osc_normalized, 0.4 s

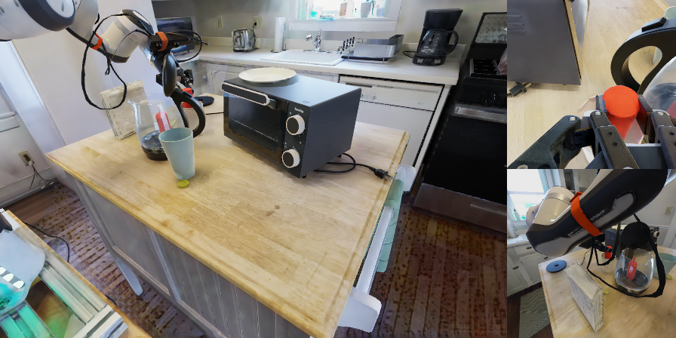R 632 105 158, -25 -82 -52, -96 28 3, 34. Camera 33 -565 399, 69 47 -55, 54 -84 -4

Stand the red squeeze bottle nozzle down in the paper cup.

[0.003, 0.002, -0.102, 0.000, 0.000, 0.000, 1.00]
